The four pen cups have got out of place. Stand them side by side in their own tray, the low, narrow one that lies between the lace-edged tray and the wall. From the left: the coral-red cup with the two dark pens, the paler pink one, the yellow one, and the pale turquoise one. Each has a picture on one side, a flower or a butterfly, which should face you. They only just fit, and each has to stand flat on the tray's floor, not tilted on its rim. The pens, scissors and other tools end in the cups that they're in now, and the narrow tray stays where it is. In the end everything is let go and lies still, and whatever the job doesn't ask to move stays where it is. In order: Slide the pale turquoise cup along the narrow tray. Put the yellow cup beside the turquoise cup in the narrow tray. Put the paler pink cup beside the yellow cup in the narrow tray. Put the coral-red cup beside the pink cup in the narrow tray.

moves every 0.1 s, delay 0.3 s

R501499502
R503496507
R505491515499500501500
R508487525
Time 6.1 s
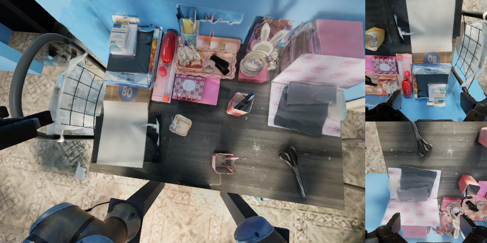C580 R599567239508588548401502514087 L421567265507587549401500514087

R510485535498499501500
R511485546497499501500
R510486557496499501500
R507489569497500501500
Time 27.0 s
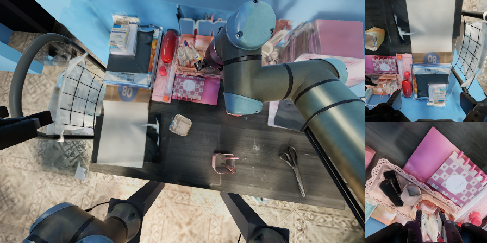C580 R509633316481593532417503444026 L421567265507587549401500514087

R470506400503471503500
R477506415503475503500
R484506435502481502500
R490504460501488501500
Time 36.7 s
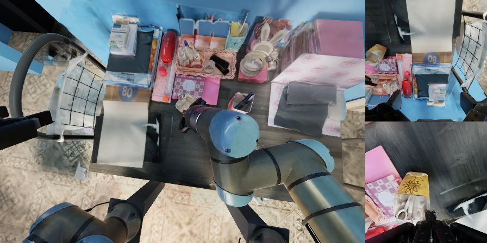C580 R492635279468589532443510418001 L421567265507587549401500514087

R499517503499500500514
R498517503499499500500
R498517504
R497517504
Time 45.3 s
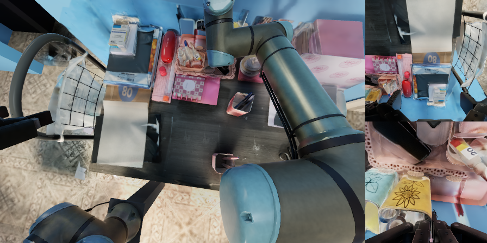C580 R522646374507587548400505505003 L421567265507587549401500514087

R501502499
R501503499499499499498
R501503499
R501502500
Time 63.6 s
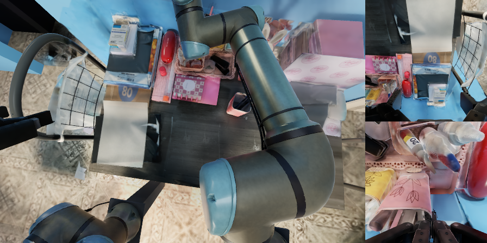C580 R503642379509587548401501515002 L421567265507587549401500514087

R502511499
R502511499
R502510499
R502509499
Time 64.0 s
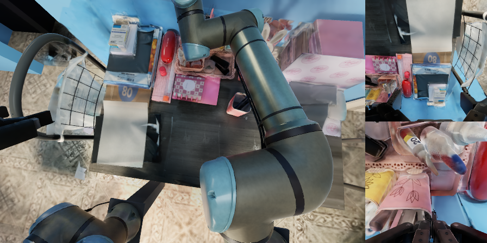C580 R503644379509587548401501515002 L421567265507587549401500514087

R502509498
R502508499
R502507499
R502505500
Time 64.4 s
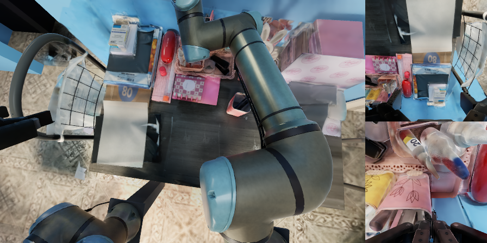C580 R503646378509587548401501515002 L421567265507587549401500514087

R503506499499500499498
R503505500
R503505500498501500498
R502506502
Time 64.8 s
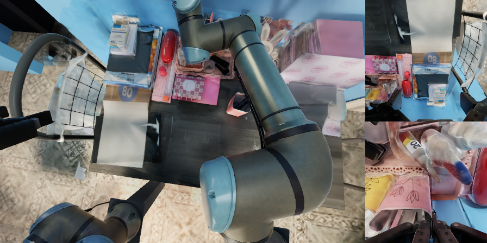C580 R503647378509587548401502515002 L421567265507587549401500514087

R502506502497500500498
R502507502
R502506502497500500498
R503507502
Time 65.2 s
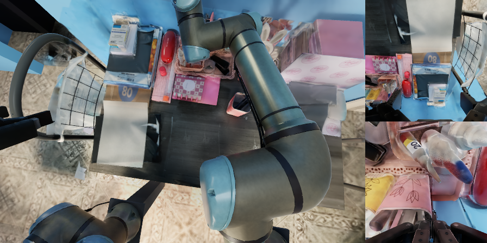C580 R504648378509588546401502516002 L421567265507587549401500514087

R503506503497501500498
R503507502
R502505502
R502505500
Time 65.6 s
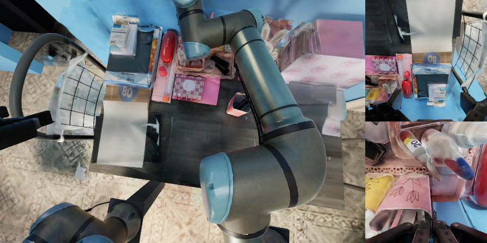C580 R504648379509589544401502515002 L421567265507587549401500514087

R502505500
R502505500
R502504500
R502503500
R501502500
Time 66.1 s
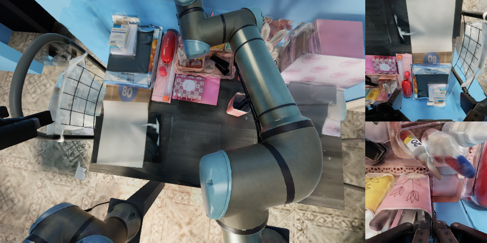C580 R504649379509590543401502516002 L421567265507587549401500514087

hold
hold
hold
hold
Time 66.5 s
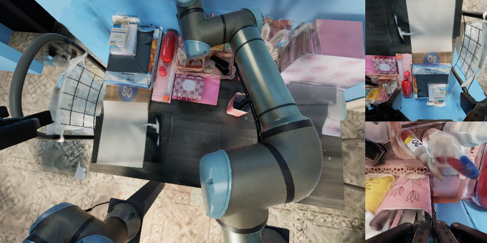C580 R504650379509590543401503516002 L421567265507587549401500514087

R500501500
R500502500
R500502500500500501514
R500501500500500501514
R500501500499500500513
hold
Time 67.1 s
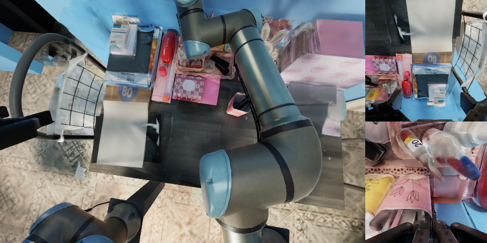C580 R504650380509590543401503516003 L421567265507587549401500514087

hold
hold
hold
hold
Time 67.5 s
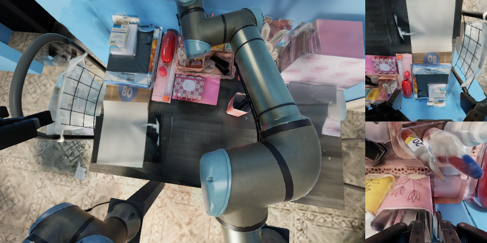C580 R505650380509590542401503516016 L421567265507587549401500514087

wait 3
R500494497
R499489495
R499484492
R499483493
R499484492500500500510
R499484493500500500510
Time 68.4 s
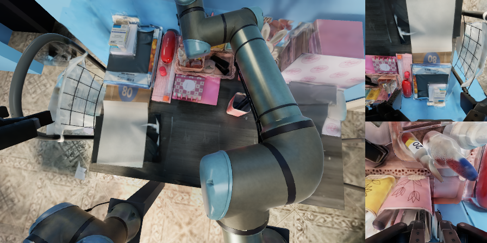C580 R504648378509590542401503516016 L421567265507587549401500514087

R499484493500500500509
R499484493
R499484493
R499484492
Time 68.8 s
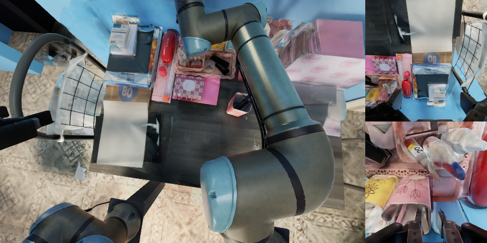C580 R504642376509590542401503515026 L421567265507587549401500514087

R499483493
R499485493
R500491496
R500496498
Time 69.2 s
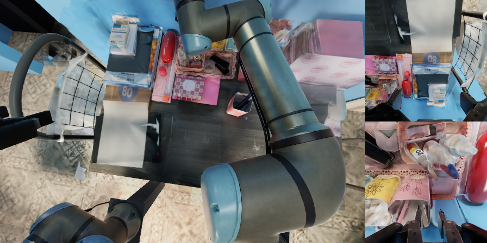C580 R503637373509590542401503515026 L421567265507587549401500514087

hold
hold
hold
hold
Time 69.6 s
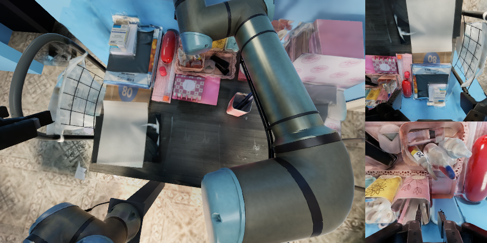C580 R503635372509590542401503516026 L421567265507587549401500514087

R501499499
R504500496500503501500
R507502491499507502500
R511504486498512502500
R515504482496516502500
R519505477496519502500
R521506472496522502500
R524507468496524501500
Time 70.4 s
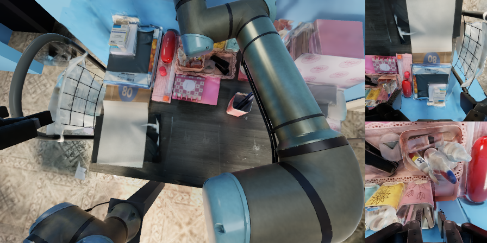C580 R506636367512591539404501528026 L421567265507587549401500514087

R525506465496526501500
R527506461496528500500
R528505458497529500500
R529504456498530498500
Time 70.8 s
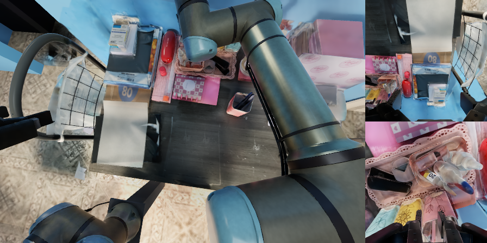C580 R513638356520594529416501554026 L421567265507587549401500514087

R530504454499530497500
R530503453499530496500
R529503452500530496500
R528501452501529495500
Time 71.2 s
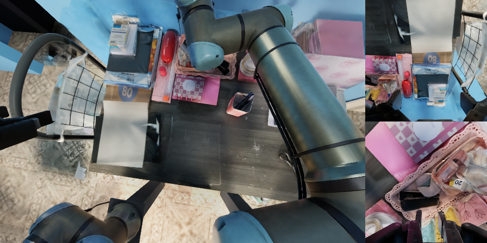C580 R523639341531594517442504581026 L421567265507587549401500514087

R527501453501527494500
R526500455502525493500
R524500458502523493500
R522499461503521493500
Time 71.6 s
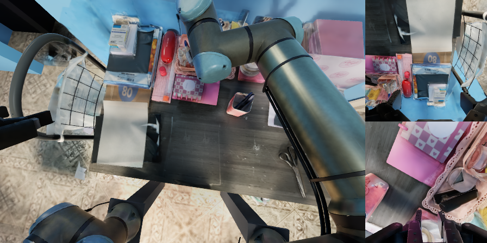C580 R533640323540591504475506597026 L421567265507587549401500514087

R519499465502519494500
R517499470502516494500
R513499475502513495500
R510499482502509496500
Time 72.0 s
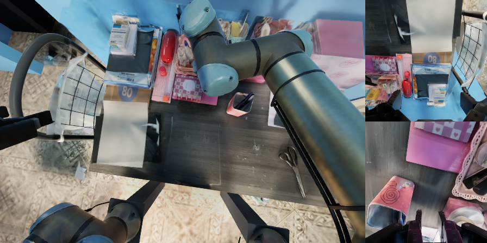C580 R541640309548588495502504600026 L421567265507587549401500514087

R507500489501505498500
R504500495
R502500498
hold
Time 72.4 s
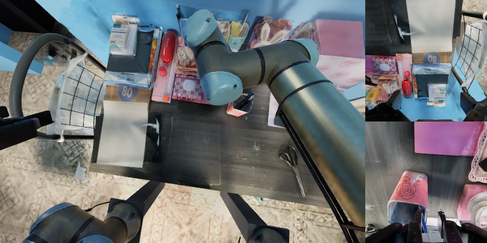C580 R544639301551585491515502599026 L421567265507587549401500514087

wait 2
R504506500
R507511499
R509515499
R505511499
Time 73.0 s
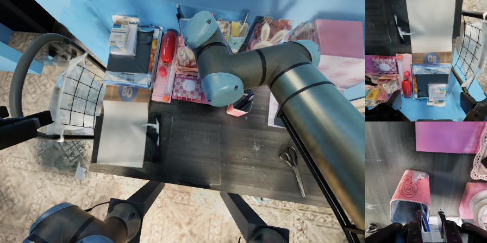C580 R545639301551585490515502599026 L421567265507587549401500514087

R505511499
R506512499
R508514499
R507513499
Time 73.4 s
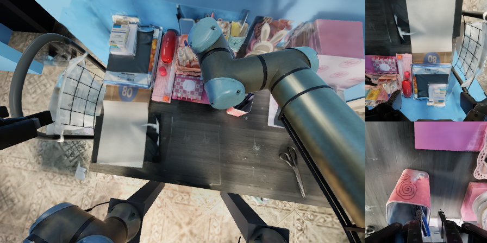C580 R547643301551585491515501599026 L421567265507587549401500514087

R506512499
R506511499
R505509499
R503507499
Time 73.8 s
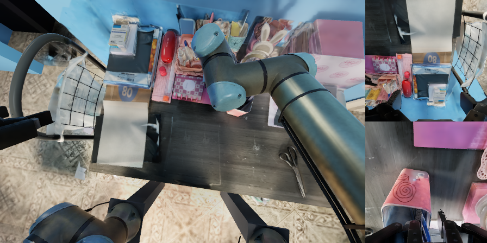C580 R550647300551585491515501599026 L421567265507587549401500514087

R502506500
R502505500500500500474
R501504500500500500474
R501502500500500500476
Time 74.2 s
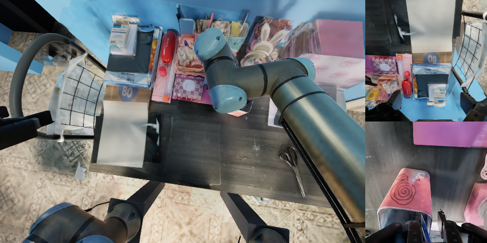C580 R551649300551585491515501599026 L421567265507587549401500514087

R500501500500500500492
hold
hold
hold
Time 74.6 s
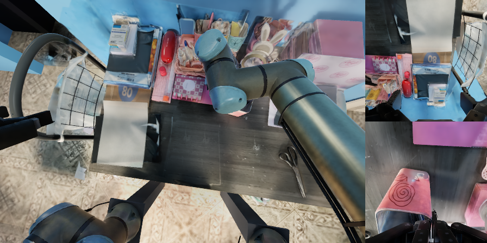C580 R551650300551585491516501599003 L421567265507587549401500514087

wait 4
R500495500
R500488500
R500483500
R500480501
R500485501
R500491501
R500496501
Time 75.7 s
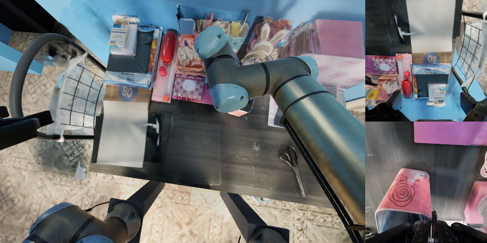C580 R551646300552585490516502599003 L421567265507587549401500514087

R500497501
R500497501
R500497501
R500498501
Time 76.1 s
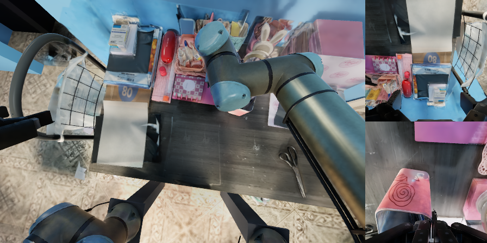C580 R551644300551585490516502599003 L421567265507587549401500514087

hold
hold
hold
hold
R499499502
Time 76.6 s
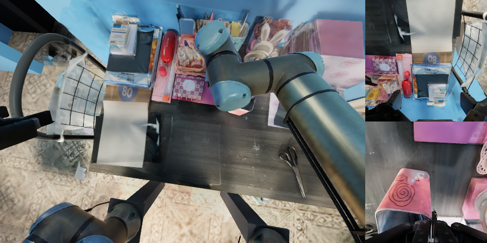C580 R551644300551585491516501599003 L421567265507587549401500514087

R495497508499497501497
R490494516499493502497
R484493525498489504497
R479490533499486505497
R474487540498483505497
R469484545498479505497
R465481549498477506497
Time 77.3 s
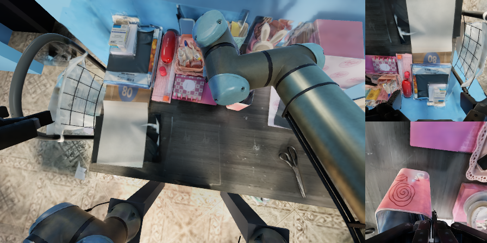C580 R547640308549587495504503600003 L421567265507587549401500514087

R461478551499474506497
R458475552500473505497
R455473552500470504497
R454471550500470504497
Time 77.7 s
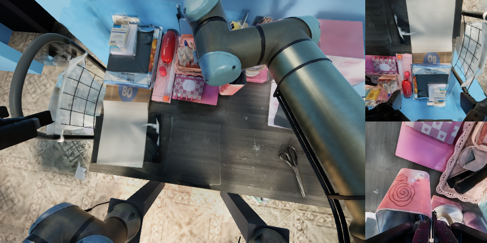C580 R535633326542591507476504597003 L421567265507587549401500514087

R452470548501468503497
R451469545502468502497
R451468541503468500497
R452468537503469499497
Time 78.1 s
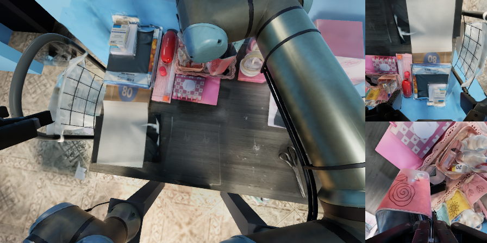C580 R519621344532592522442501581003 L421567265507587549401500514087

R453469532504470498497
R455470527504471498497
R458471522505473497497
R462474518505475497497
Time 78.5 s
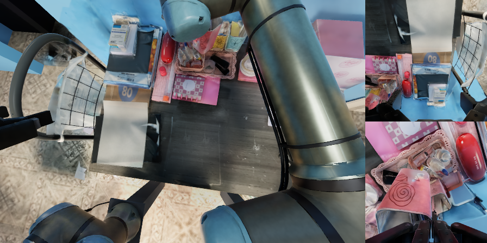C580 R502608358521591536415498552003 L421567265507587549401500514087

R466477515505478496497
R471481512504481497497
R476485508503485497497
R482491505502489498497
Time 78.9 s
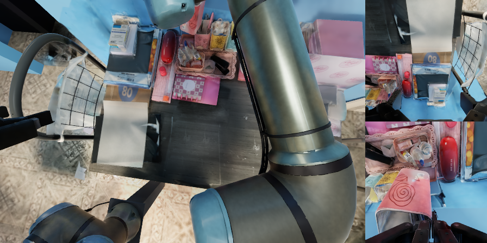C580 R489597366510588547403499523003 L421567265507587549401500514087

R488495503502493498497
R494500501501497499497
R497503500
hold
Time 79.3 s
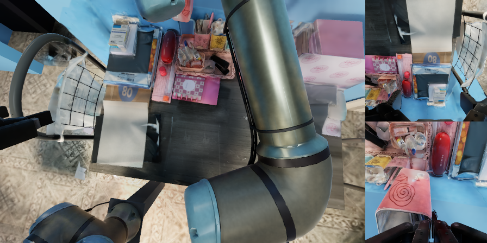C580 R482591368505585552400502508003 L421567265507587549401500514087

hold
hold
R498506502
R498522509501498500497
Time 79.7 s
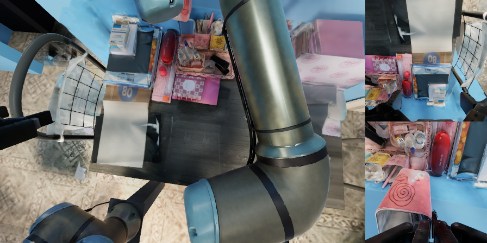C580 R481592368505585552400502507003 L421567265507587549401500514087

R499544518501497500497
R500568523501495500497
R503576524502495500497
R503583520502495499497
R505577515503495499497
R505565509502496499497
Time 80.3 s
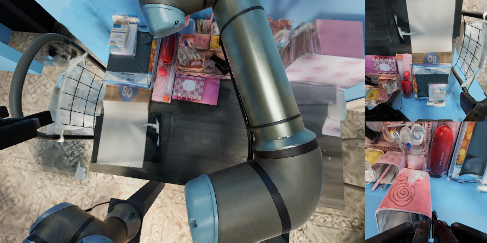C580 R481611375502584554400502502003 L421567265507587549401500514087

R505544504501497500497
R502521502
R501509500
R501504500
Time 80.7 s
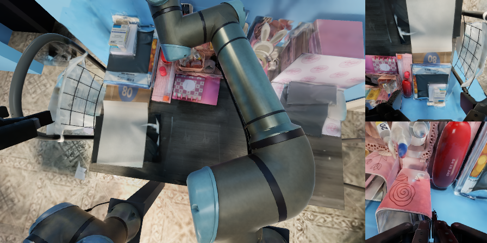C580 R482633379500582557400503497003 L421567265507587549401500514087

R501504500
R501503501
R501503501
R501503500
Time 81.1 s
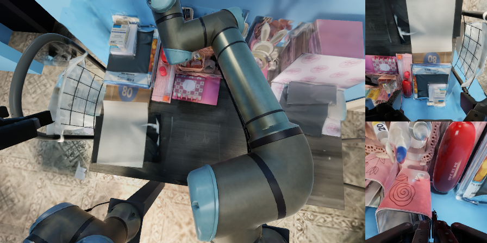C580 R482635379500582557400503496003 L421567265507587549401500514087

R500502500
hold
hold
hold
hold
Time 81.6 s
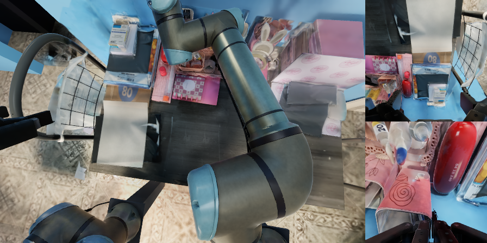C580 R483635379500582557400503496003 L421567265507587549401500514087

R501507500
R502512500
R503515500
R503513500
R502512500500500499497
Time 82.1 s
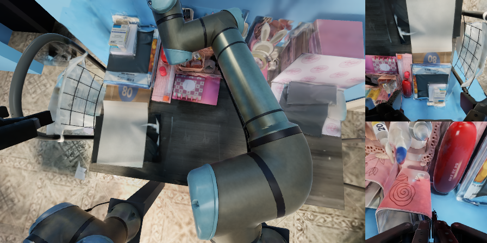C580 R483637379500582557400503496003 L421567265507587549401500514087

R502510500
R502509500
R501508499
R500507500
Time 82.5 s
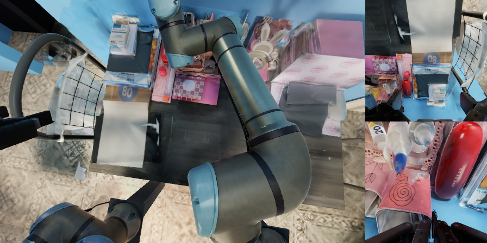C580 R484642379501582557400503496003 L421567265507587549401500514087

R501506500
R501506500
R501505500
R500505500
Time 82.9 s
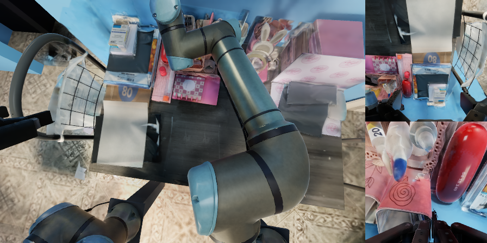C580 R484644379501582557400503496003 L421567265507587549401500514087

R500504499
R500504498
R500504498
hold
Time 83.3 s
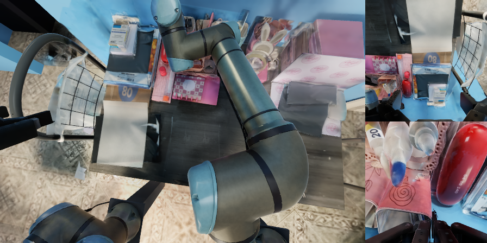C580 R484646379501582557400503496003 L421567265507587549401500514087

R500500499
R500500499
R501501499
R501501499
